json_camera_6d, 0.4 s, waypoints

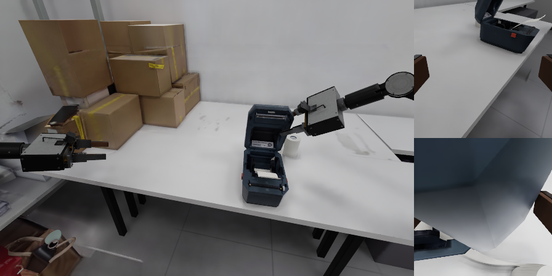R 267 -45 672, -66 29 69, 32 -73 61, 73. L -311 36 587, 92 2 39, 35 40 -85, 74. Base. Camera 534, 0 -85 -52
{"right": {"position": [0.267, -0.045, 0.672], "rotation": [-0.678, -0.622, -0.392, 0.319, -0.729, 0.605], "gripper": 0.073}, "left": {"position": [-0.311, 0.036, 0.587], "rotation": [0.169, -0.916, -0.364, 0.347, 0.401, -0.848], "gripper": 0.074}, "base": [0.000, 0.000, 0.000]}

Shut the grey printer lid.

{"right": {"position": [0.280, -0.028, 0.662], "rotation": [-0.600, -0.752, -0.272, 0.552, -0.635, 0.540], "gripper": 0.074}, "left": {"position": [-0.311, 0.036, 0.587], "rotation": [0.168, -0.916, -0.363, 0.347, 0.400, -0.848], "gripper": 0.074}, "base": [0.000, 0.000, -0.001]}
